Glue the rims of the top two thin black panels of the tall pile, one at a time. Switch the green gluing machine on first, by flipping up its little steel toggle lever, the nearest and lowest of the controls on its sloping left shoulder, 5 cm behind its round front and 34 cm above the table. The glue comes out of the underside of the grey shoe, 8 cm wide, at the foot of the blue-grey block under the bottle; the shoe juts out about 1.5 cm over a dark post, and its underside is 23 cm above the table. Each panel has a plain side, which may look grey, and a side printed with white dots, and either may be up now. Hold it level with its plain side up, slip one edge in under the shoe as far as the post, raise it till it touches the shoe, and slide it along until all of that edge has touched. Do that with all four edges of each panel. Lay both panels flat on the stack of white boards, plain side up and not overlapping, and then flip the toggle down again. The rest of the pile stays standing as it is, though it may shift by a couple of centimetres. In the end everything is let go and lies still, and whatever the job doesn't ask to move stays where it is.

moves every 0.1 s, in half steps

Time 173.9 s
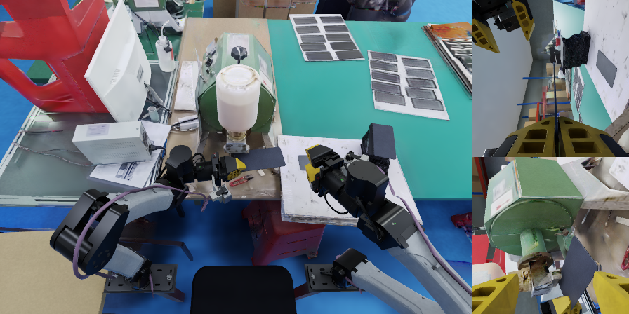C557 R552641344462531587521595475057 L512659346599502515497600504002

L506498497
L504498496
hold
hold
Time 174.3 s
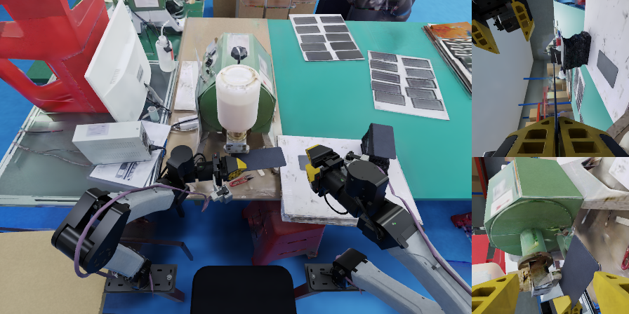C557 R552641344462531587521595475057 L512659347599502515497600505002

hold
hold
L501510486500498502499
L502522476
L502524450500488502499
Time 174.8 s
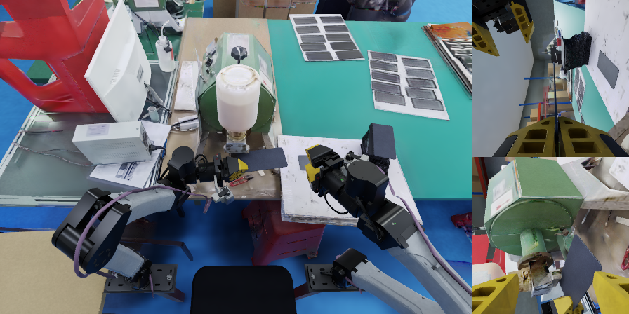C557 R552641344462531587521595475057 L513659345599502515498600506002

L498528428498478502499
L486526427496466502499
L478526446492458501499
L470532471488450501499
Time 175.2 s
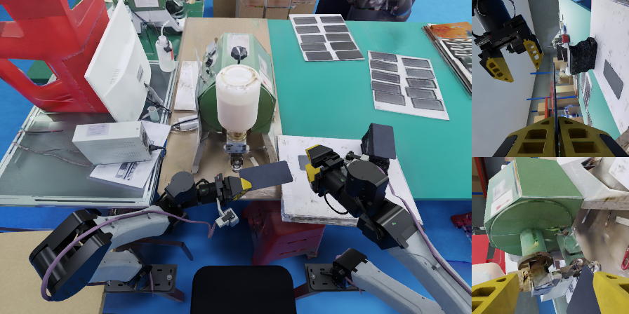C557 R552641344462531587521595475057 L515658329598497522501599510002

L465540483484448503499
L461544491484448505499
L458544495482448504499
L458548499481448506499
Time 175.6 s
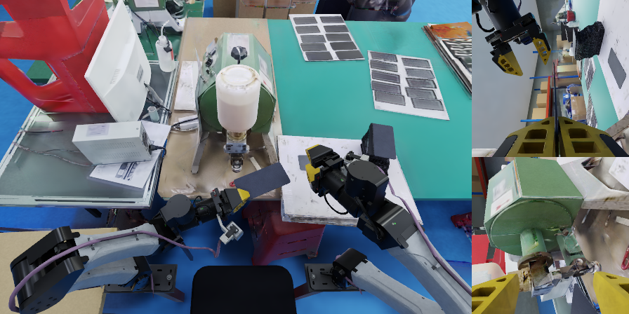C557 R552641344462531587521595475057 L513656322592492538504599510002

L458556501479448506499
L455560504481448508499
L453560506481448508499
L451556510483448509499
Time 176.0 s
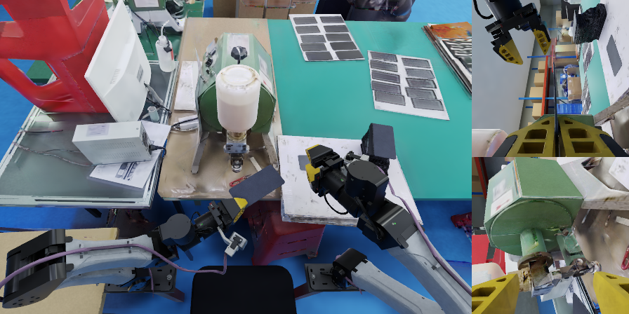C557 R552641344462531587521595475057 L511657317584492553505600507002

L451552512485448509499
L449552514485446509499
L449550514487446507499
L447550516488442505499
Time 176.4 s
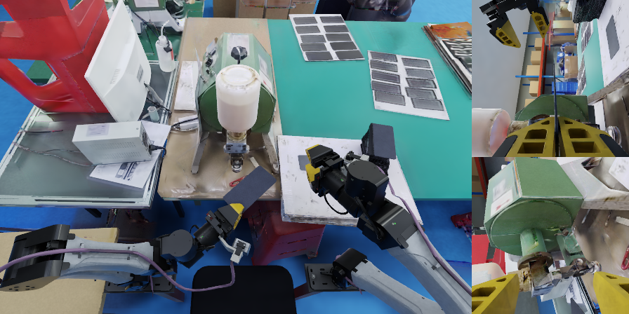C557 R552641344462531587521595475057 L508658315573493568506600504002

L446546520490440505499
L442538523490438501499
L440526527490434497499
L441516529492432495499
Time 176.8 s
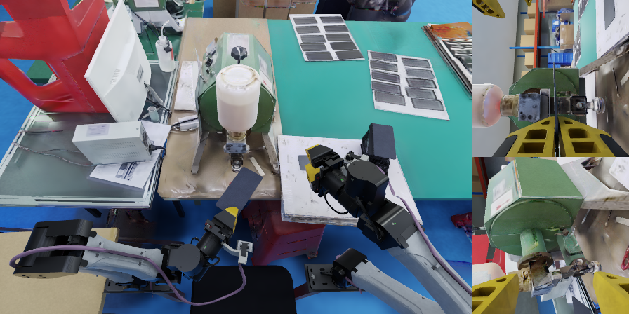C557 R552641344462531587521595475057 L504662315554496584505600502002

L446510528493432493499
L451508532495438494499
L457508535494446498499
L463510529496460500499
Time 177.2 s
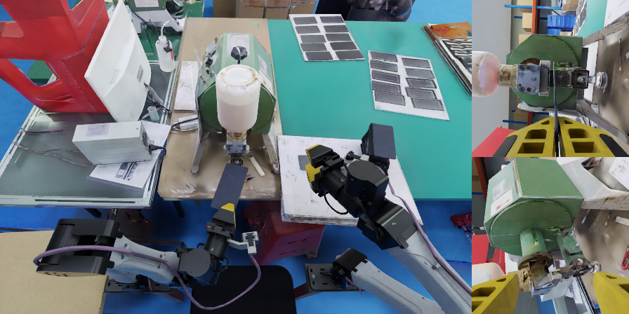C557 R552641344462531587521595475057 L501661318530496595510599501002

L472510526498470504499
L478516526499476508499
L484516529499478510499
L488514527499480510499
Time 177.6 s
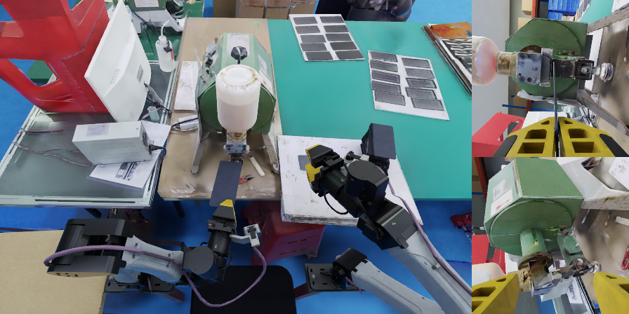C557 R552641344462531587521595475057 L500660321521495598513599502002

L490514525499482512499
L488516519499486512499
L487518515499490514499
L485520511499492514499
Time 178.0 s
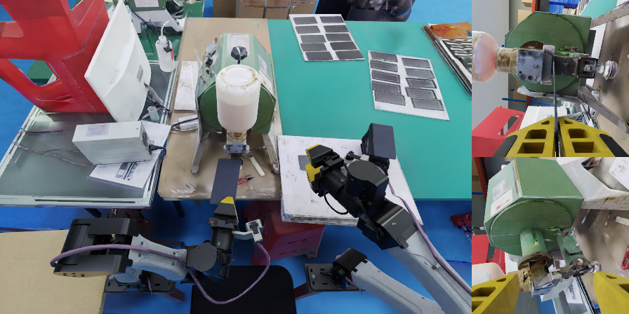C557 R552641344462531587521595475057 L500660322517496599514599502002

L487520511499494514499
L487520511499494514499
L487520511499494514499
L489518507499496512499
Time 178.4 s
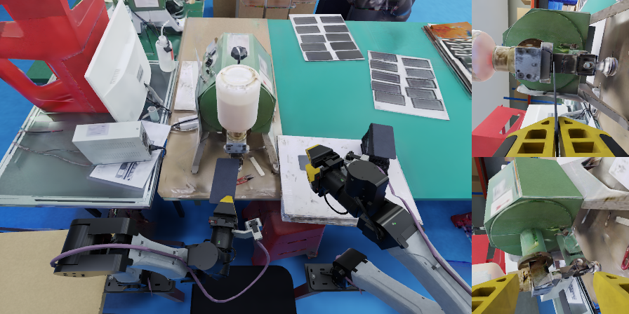C557 R552641344462531587521595475057 L500661323515496599511599502002

L492514503499498510499
L494512501500498506499
L494508501
L494504501
